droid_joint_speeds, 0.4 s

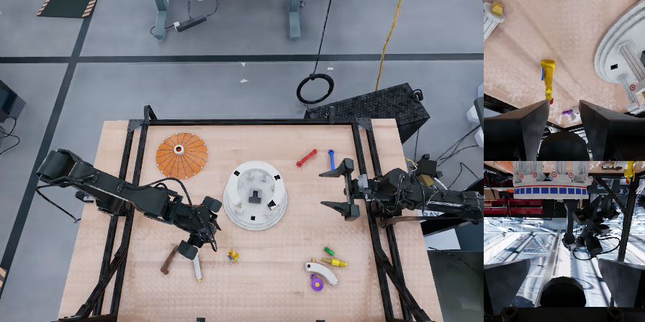R joints -7 0 2 -1 -5 0, 13 -221 209, 3 100 1, -100 3 -1, 80. L joints -16 84 53 -25 1 13, -109 108 133, -17 -53 -83, 89 -45 11, 34. Camera -265 1 1040, 41 3 -91, 1 -100 -2

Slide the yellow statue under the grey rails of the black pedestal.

[0.00, 0.00, 0.00, 0.00, 0.00, 0.00, 0.00, -0.03, 0.63, 0.74, -0.59, 0.12, 0.15, 0.58]
